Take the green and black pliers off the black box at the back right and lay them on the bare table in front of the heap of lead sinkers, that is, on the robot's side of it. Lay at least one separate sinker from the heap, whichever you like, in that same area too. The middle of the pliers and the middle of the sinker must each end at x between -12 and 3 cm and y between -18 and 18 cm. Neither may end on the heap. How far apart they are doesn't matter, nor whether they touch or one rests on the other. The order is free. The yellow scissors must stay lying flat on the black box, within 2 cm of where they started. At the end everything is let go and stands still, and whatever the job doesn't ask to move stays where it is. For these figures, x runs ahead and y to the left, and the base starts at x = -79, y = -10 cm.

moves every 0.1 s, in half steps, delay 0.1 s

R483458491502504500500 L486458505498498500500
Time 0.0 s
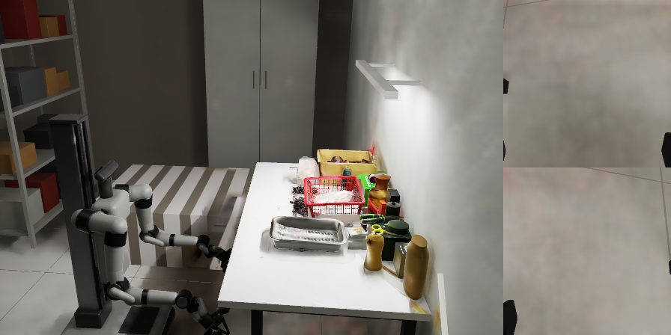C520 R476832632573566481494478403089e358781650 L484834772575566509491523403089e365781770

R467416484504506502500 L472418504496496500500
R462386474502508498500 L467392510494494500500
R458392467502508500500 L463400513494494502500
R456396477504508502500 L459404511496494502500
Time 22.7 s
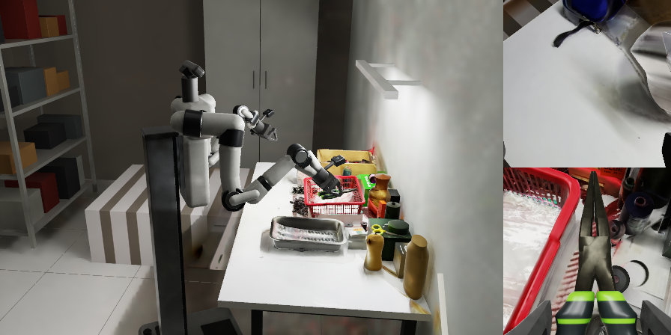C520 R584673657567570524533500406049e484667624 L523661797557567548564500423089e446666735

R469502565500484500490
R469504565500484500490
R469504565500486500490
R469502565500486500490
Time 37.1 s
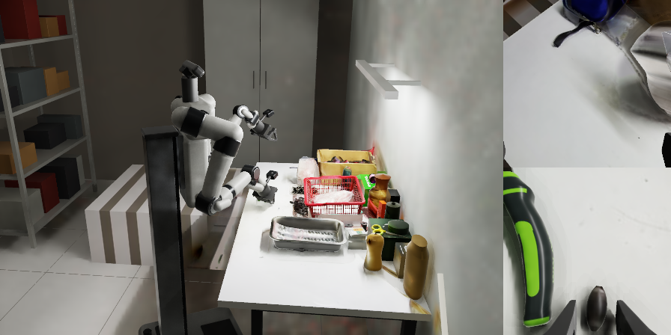C520 R523714721535576554585500447023e461672628 L523661797557567548564500423089e446666735

hold
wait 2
R498480499
R498462499
R506424507
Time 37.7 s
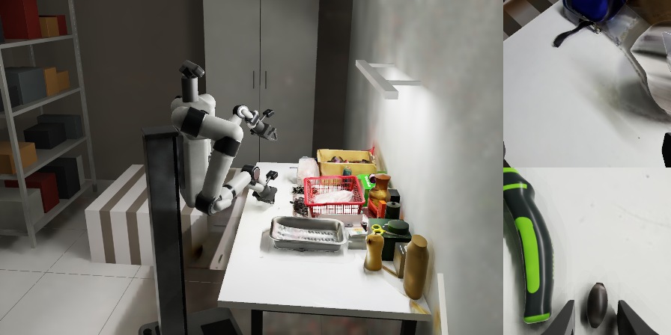C520 R523713720534577553585500447023e462671628 L523661797557567548564500423089e446666735

R510396519
R513422518
R512458513
R504492501
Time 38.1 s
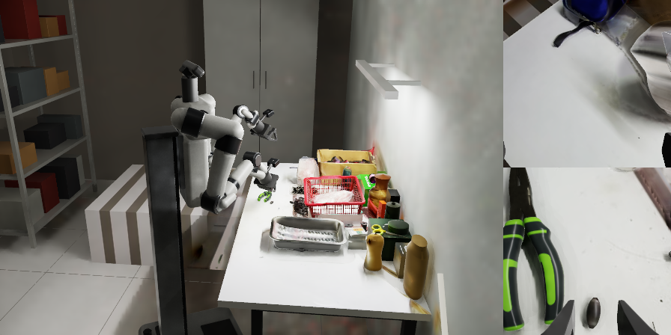C520 R524699723534576555585500448023e465671630 L523661797557567548564500423089e446666735

R501498498
R501496498
R501496498
hold
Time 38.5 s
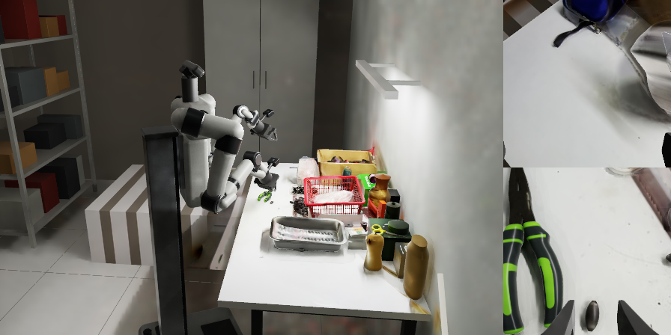C520 R524700723534576555585500448023e465671630 L523661797557567548564500423089e446666735

hold
hold
hold
hold
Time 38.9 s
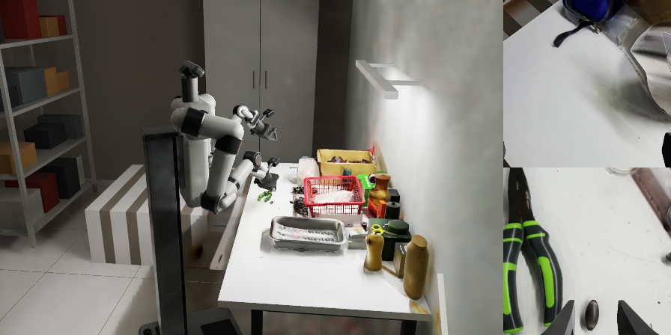C520 R524700722534577555585500448023e465671630 L523661797557567548564500423089e446666735

hold
hold
hold
hold
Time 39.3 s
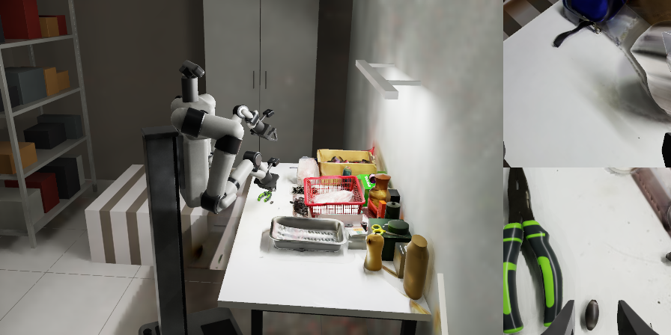C520 R524700722534577555585499447023e465671630 L523661797557567548564500423089e446666735

hold
hold
hold
hold
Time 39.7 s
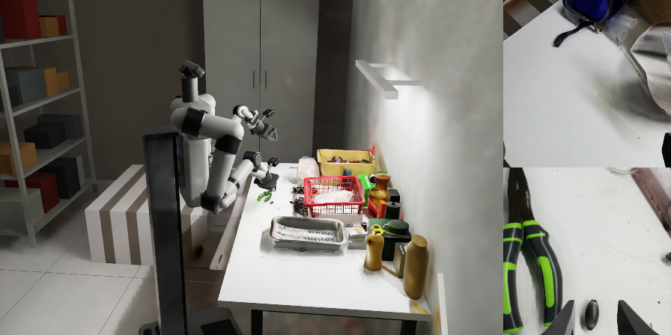C520 R524700722534577555585499447023e465671630 L523661797557567548564500423089e446666735

done
